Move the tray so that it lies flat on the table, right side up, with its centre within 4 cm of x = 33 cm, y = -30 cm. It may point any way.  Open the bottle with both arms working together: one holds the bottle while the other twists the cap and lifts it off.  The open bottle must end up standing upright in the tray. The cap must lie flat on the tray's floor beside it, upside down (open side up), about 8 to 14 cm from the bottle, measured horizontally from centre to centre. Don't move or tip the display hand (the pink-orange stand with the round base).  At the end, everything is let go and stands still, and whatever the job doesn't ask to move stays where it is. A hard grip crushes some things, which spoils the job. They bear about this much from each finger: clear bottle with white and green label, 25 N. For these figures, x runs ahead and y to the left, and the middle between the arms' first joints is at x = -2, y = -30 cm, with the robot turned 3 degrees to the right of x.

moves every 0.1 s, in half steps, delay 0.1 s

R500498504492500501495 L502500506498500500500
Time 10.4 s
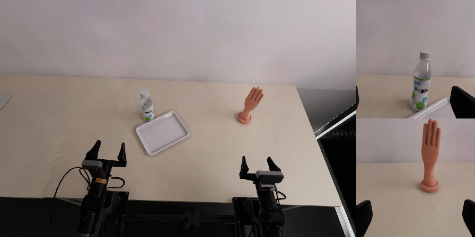C559 R585691317505515599600500495100 L435681330514491599599492486100

R501496508484500501495 L503500514494502500500
R496474530464498501490 L508496531490502501500
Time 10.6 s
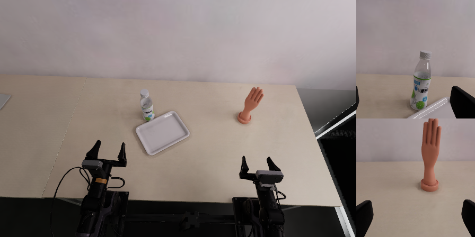C559 R585692318505518598600500495097 L435682330514493599599492486100

R492450553450494502490 L512488545488504501500
R471438589446486500490 L519480559490506503500
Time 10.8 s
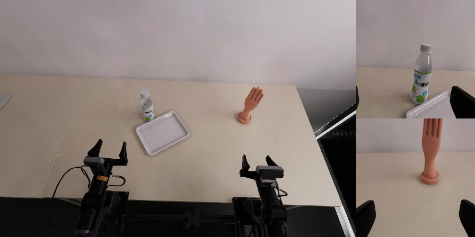C559 R585690320504529595600500496090 L436684333514499599599491486100

R449442612444476500490 L523478566490508503500
R428464626448472498490 L526484574492508503500
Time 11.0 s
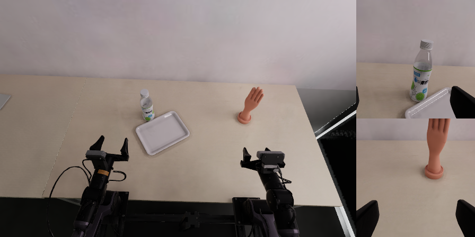C559 R583684327500545589600500500083 L437684338515505599599491485100

R418482631451470494490 L530490580492508503500
R405506626458472495490 L534500582492510505500
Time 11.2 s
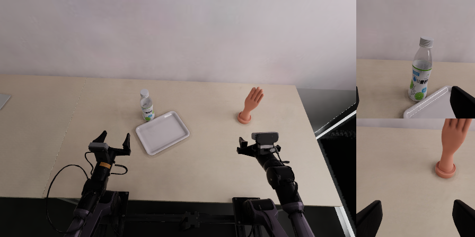C559 R577681338493558581600500508076 L439684344517510598598491484100

R401522620461474495490 L534504582494508504500
R394542611465474493490 L532514578494506502500
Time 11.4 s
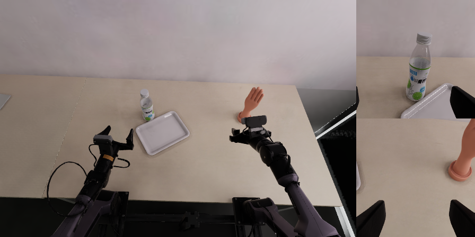C559 R570682349488569572599500516069 L442686350520515597598493481100

R390550603467476493490 L532520578494506502500
R385562589471476492490 L530526574496506502495
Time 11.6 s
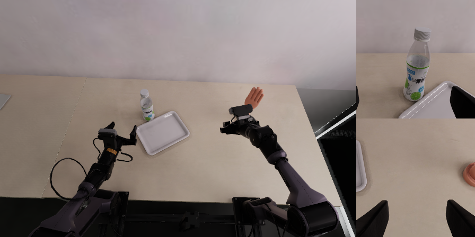C559 R561686359485576563597500524061 L444689356521519596598493480100

R382572579473478492491 L532530572496506504495
R381582567473480492495 L533536568496506504492
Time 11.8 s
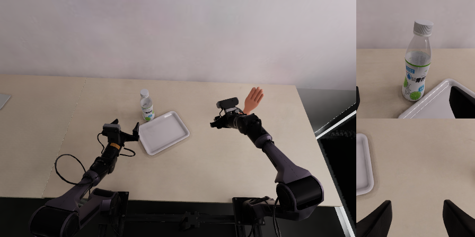C559 R552692367483582555595499531054 L446693362522524595598493479097

R382590557475480490500 L533542566496506506494
R383598543477480490500 L531546562498504504500
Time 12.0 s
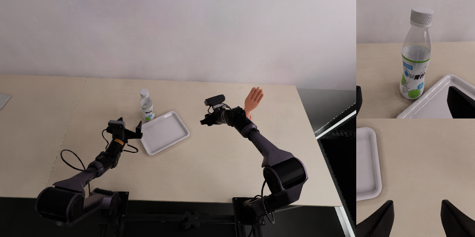C559 R542699372482586547593499536052 L449698367524528593597495477092

R386602533479480490500 L531550558498504504500
R393602522481482489500 L528548550500502504500
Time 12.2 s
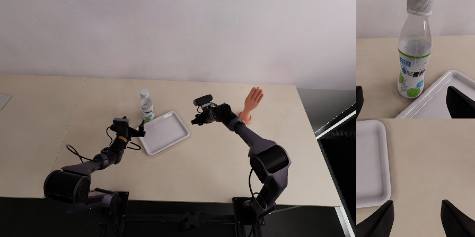C559 R532708376482590540591499542052 L451704371525531592597496475091

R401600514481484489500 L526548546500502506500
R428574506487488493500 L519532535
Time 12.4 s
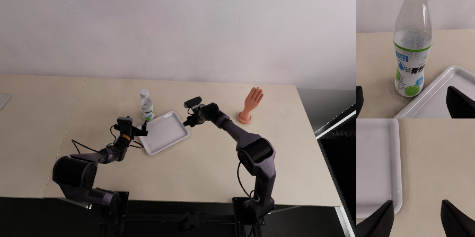C559 R523717378483593534588499547052 L453710375525534591597497474091

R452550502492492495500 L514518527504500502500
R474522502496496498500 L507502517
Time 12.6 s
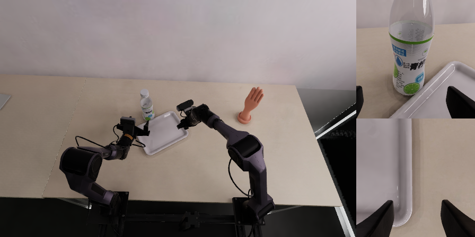C559 R517725378484594529586499550052 L455714377525535590597498474091

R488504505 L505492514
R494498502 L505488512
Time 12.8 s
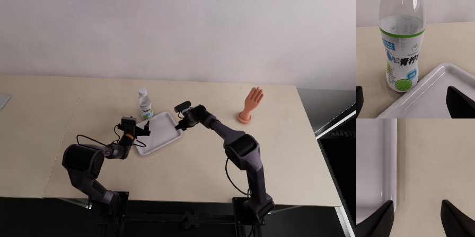C559 R516727378485595528586499551052 L455715378525535590597498474091

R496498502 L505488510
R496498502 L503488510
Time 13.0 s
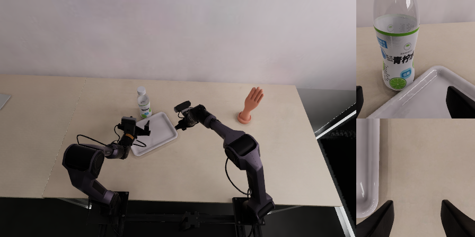C559 R515726378485595528586499551052 L455715378525535590597498474091

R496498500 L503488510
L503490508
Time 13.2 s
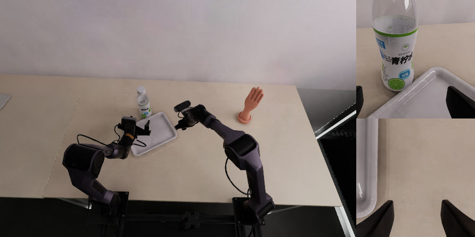C559 R515726378484595528586499551052 L455714378525534591597498474091

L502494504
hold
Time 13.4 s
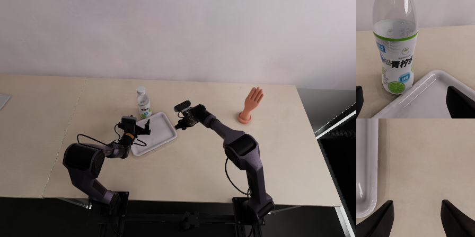C559 R515726378484595528586499551052 L456713379525533591597498474091

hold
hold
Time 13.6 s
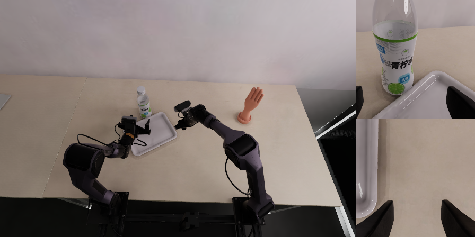C559 R515726378484595528586499551052 L456713379525533591597498474091

R486504499 L499504514
R472506496 L498506528
R443514490500502500500 L496512556500496500500
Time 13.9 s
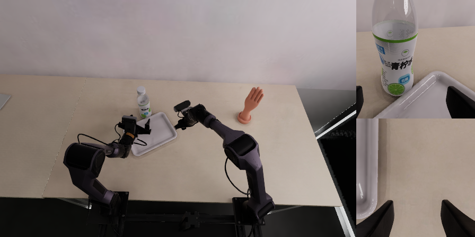C559 R514726379484595528586499551052 L456714380525533591597498474091

R419520484 L496518581
R419530484502504498500 L501526594498496500500
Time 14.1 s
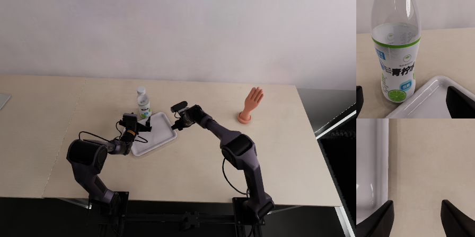C559 R509728378484595528586500550052 L456714385524532592597498475091

R429538487 L503532596
R459544493 L508534584
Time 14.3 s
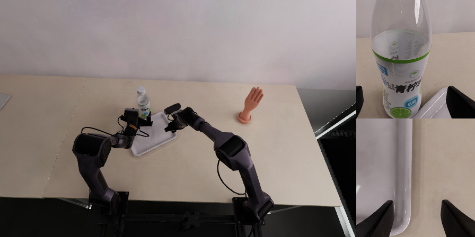C559 R501730376484595528587500550052 L456716394523531592597498477091

R484546501 L510534571
R498536506 L506528550
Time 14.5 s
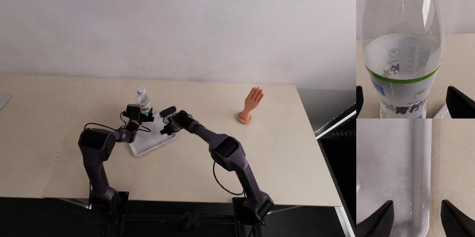C559 R497735374485595527587500550052 L458718401522531592597499477091

R503524510 L505522534
R503512508 L499514514
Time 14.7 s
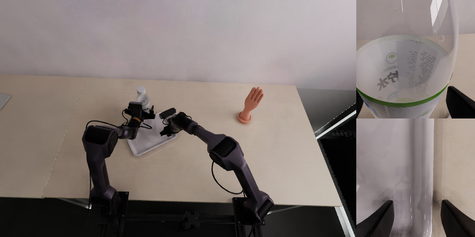C559 R497737374485595527587499549052 L459720406522532592597499477091

R504508504 L498510504
R504506504 L496508500
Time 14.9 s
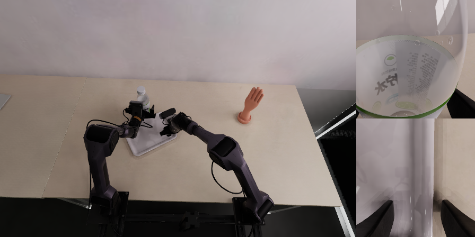C559 R496738375485595528587500549052 L459721407522532592597499477091

R506506504 L496506500
R506506504502498498495 L496508500496498500495
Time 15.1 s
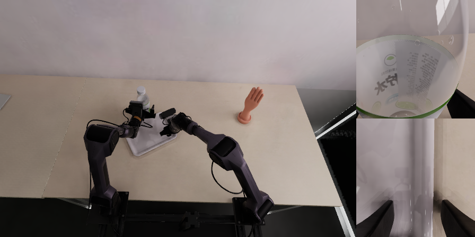C559 R496738375485595528587500549052 L459721407522532592597499477091

R504506504502498498495 L496508500496498500495
R504506504502500498490 L496506500496498500490
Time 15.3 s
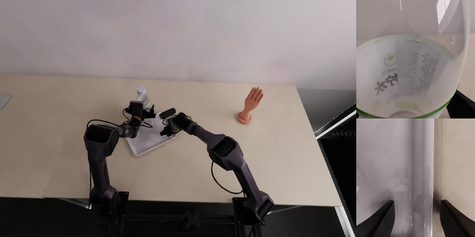C559 R497738375485595528587499549049 L459721407522532592597499477088

R504504502500500498490 L496504500498500500490
R504502500500500500490 L498502500500500500490
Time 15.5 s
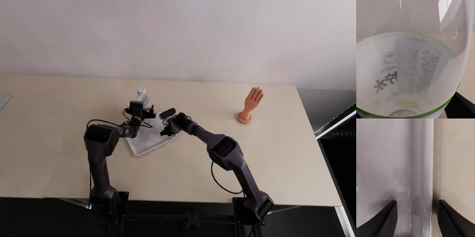C559 R497738375485595529587499549042 L459722407522533592597499477081

R502502500500500500490 L498500500500500500490
R502502500500500500490 L500498500500500500490
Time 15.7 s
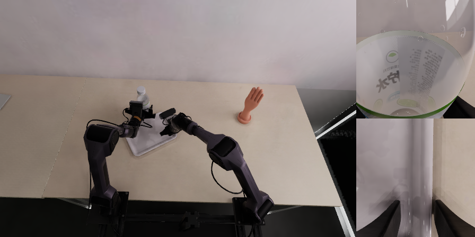C559 R497738375485595529587499549035 L458722407522534592597499477073

R504502498498500498490 L500498500500500500490
R504504498498500498490 L502500500500500500490
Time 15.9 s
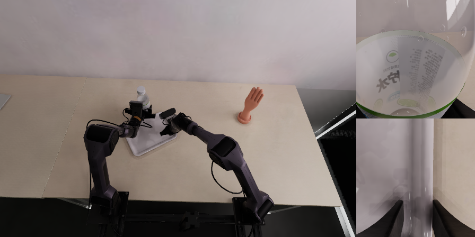C559 R497738376485594529587499549030 L458722407522534592597499477068

R502504498498500498490 L500498500500500500490
R502504496498498498490 L500498500500500500490
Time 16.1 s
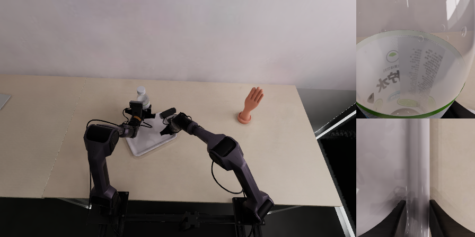C559 R497738376485594529587499548022 L458722407522534592597499477060

R502506496498498498490 L500500500500500500490
R502506496498498498490 L500498500500500500495
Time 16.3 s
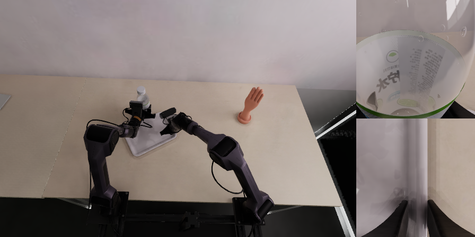C559 R497738376485594529587499548020 L458722407522534592597499477059

R502506496498498498495 L500498500500500500495
R502506496498498498495 L500500500500500500495
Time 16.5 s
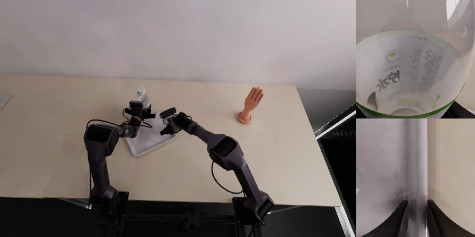C559 R497738376485594529587499548020 L458722407522534592597499477059

R502502496500498498495 L500490498500500500505
R504498498500498498505 L500480496
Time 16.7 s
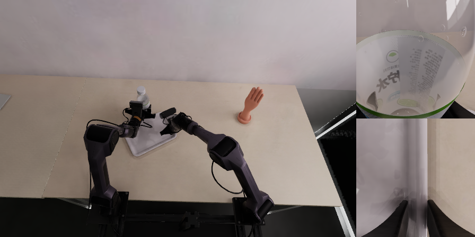C559 R497738376485594529587499548020 L458722407522534592597499477059

R514492495 L498458494
R524484494 L497438490
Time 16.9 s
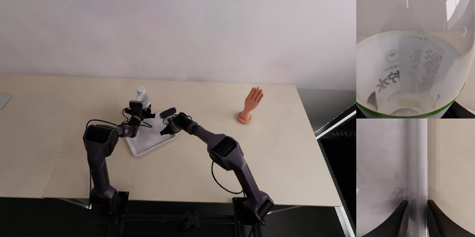C559 R497738376485594529587499548020 L458721407522535591597499477059

R549484490 L501434486502502502500
R567484491 L507438481502504504500
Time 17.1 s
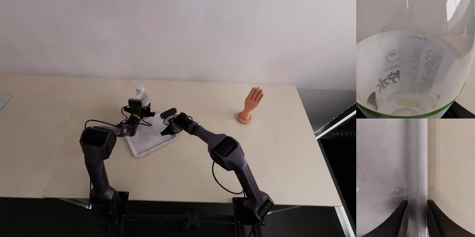C559 R499738375485595528587499549020 L458716406522534591597499477059

R586486493 L516460475503508508500
R592486497 L528478470503512512500
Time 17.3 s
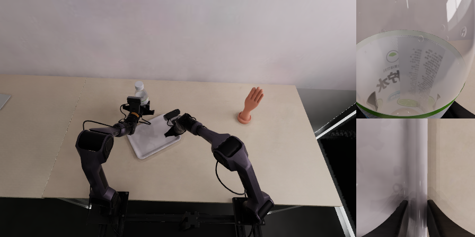C559 R504738372487595527587498550019 L458711406522534592597499477059

R594486499504502504500 L537494465503516516500
R596488497504502506500 L541500463503516518500
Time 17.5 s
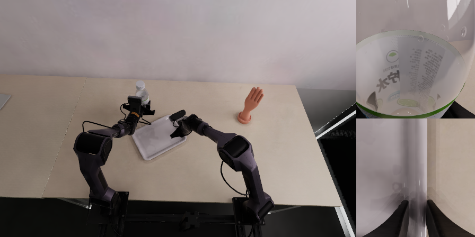C559 R512737371487596526586498550019 L460709404524533591597502474059

R596488497504502506500 L541502461504518520500
R596488497504502504505 L541500461506518520500
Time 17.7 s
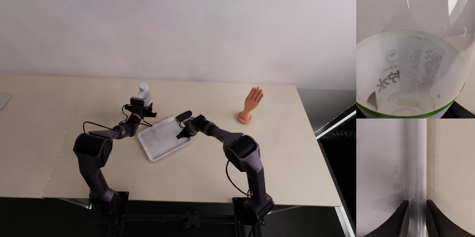C559 R520737370486596526586499550018 L463709401526534590595506470059

R588490497506504504500 L539498463505518518500
R582494498506504504500 L539498463505518518500
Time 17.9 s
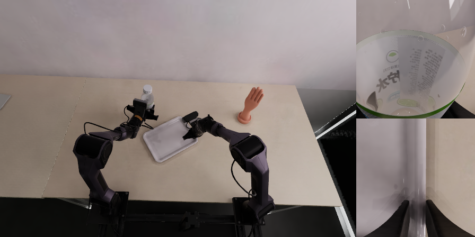C559 R528737369486595526586499551017 L466709399529535589593511466059

R562496499506504504500 L539496463507518517500
R546500502504502502505 L541498463507520517500
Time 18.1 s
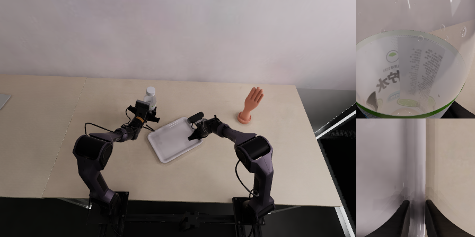C559 R533737368485595527586499550016 L468709396531536588591515462059

R528500504 L541498463507520517500
R518500505 L543496463509520517500
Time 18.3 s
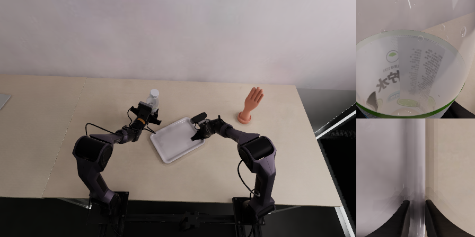C559 R536737368484595527586499551016 L471710394534536587588519458059

R514492503502504502540 L543494463511520517500
R514482503502504502540 L541496463511520517500
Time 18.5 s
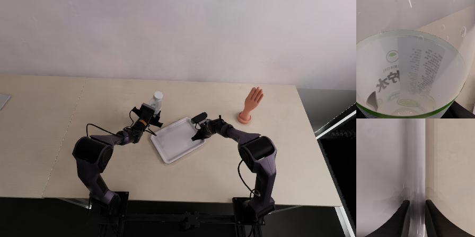C559 R537737368484595527586499551022 L474710391537537585585524453059

R506448500502514506536 L539494463511520515500
R496412500505522512516 L539492463511520515500
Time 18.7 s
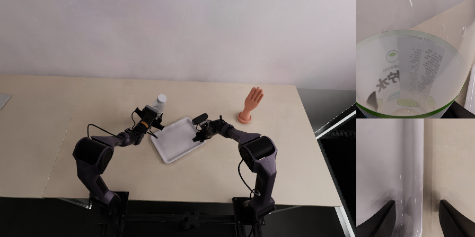C559 R538738366485596525586499552053 L477710388539537584581529449059

R481374487504544524505 L541492463513520515500
R470354474505562534500 L541492463513520515500
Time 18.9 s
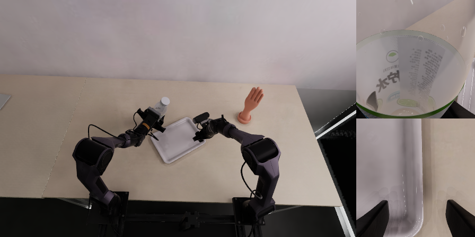C559 R538732365485596525589502546063 L480710386542537583578533446059

R459340461503578544500 L541494463513522515500
R452338452502586552500 L541492463513520513500
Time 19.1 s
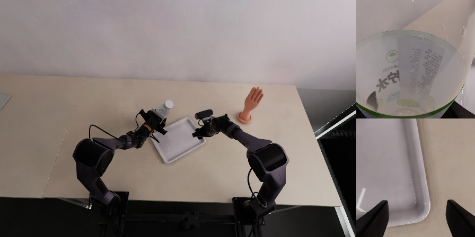C559 R536721363482594528595509531063 L483710383545537581573537443059

R453340443497588558500 L541492463513520513500
R457344441493588563500 L541492461513520513500
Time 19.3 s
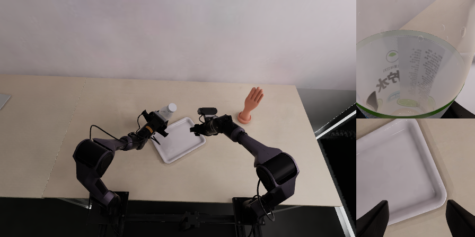C559 R532708358477591533597521508063 L486710381548537580568541440059

R457342439489586565500 L539494463515520513500
R453338441487584571500 L539494463515520513500
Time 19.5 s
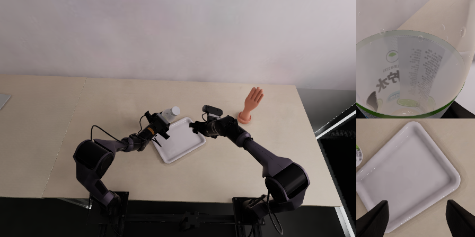C559 R529698353472589537592535485063 L489710378550537578563546437059

R456346447487574569500 L539494463515520513500
R460356453487564565500 L539494461515522513500
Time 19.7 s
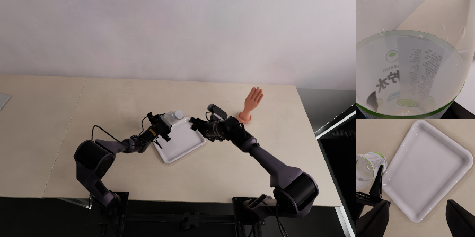C559 R525686348466585540579549463063 L492710376553537576558550436059

R473392468492546549500 L537494461515522513500
R482422479495530535500 L537492463515520511500
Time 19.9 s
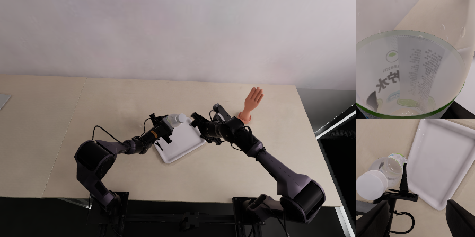C559 R522677344461581543564558449063 L495710373556537574553554434059

R489450491500516520500 L532492467513518509500
R494464496503510514500 L526492474511514507500
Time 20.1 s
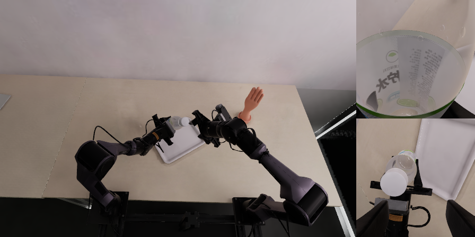C559 R521673342459580544556560443063 L498710371558537573547557433059

R496468500505506510500 L517494481508510503500
R498470502507504510500 L509494485506506502500
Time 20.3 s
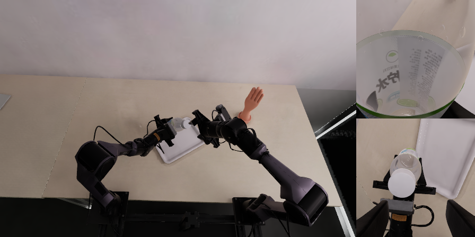C559 R521673342459580544555560442063 L500710370560537571544559433059

R498470502507504510500 L505494490
R498470502507504510500 L505494492
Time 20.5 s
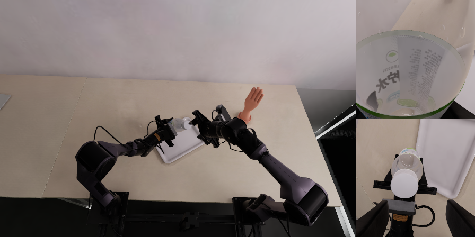C559 R521673342459580544555560442063 L500710369560537571543560433059

R496474502507504508500 L505494492
R496480504504502506500 L503494492
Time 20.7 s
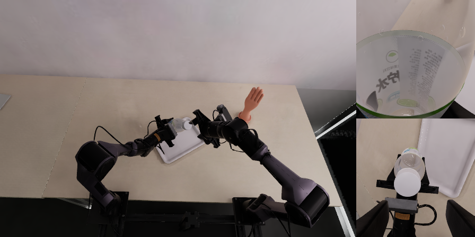C559 R521671341458579545553562442063 L500710369560537571543560433059

R498488504 L502494494
R500494502 L502496496
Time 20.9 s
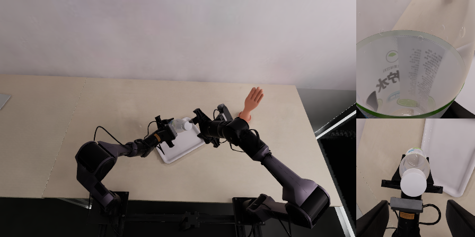C559 R521670342457578546552563442063 L500710368561536571543561433059

R498498500
hold
